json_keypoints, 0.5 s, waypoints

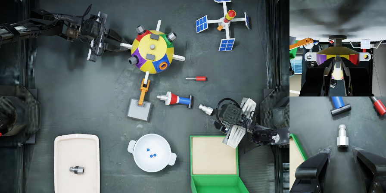R 5 -220 37, 28 55 -79, 89 -46 0, 35. L 227 78 62, -22 -93 -29, 97 -23 0, 8. Camera -2 2 907, 8 1 -100, 0 -100 -1
{"right": {"points": [-28.5, -286.4, 131.0, -19.2, -207.8, 36.6, 30.2, -233.0, 36.7]}, "left": {"points": [253.1, 189.6, 97.0, 240.4, 74.8, 61.7, 213.2, 81.2, 61.7]}}

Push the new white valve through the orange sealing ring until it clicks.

{"right": {"points": [-19.3, -272.7, 111.5, -9.8, -194.4, 16.9, 40.4, -219.9, 17.5]}, "left": {"points": [253.1, 190.2, 96.3, 236.3, 76.3, 61.3, 216.8, 80.9, 61.2]}}
